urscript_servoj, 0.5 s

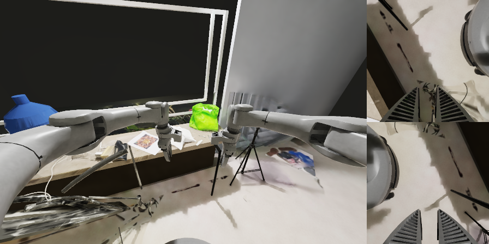R joints 25 -42 -87 -86 4 -50 74, 560 -204 144, 0 5 -100, 99 -13 0, 29. L joints -28 27 90 -68 -2 30 -74, 607 113 146, 4 -7 -100, -98 19 -5, 30. Base. Camera 40 25 731, 86 0 -50, 0 -100 0
servoj([0.4318, -0.7410, -1.5189, -1.5025, 0.0620, -0.8714, 1.2884]) # right
rq_move(193) # right
servoj([-0.4812, 0.4653, 1.5780, -1.1877, -0.0303, 0.5189, -1.2856]) # left
rq_move(192) # left
set_base([0.000, 0.000, 0.0000])

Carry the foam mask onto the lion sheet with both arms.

rq_move(192) # right
rq_move(191) # left
set_base([0.024, -0.005, 0.0165])
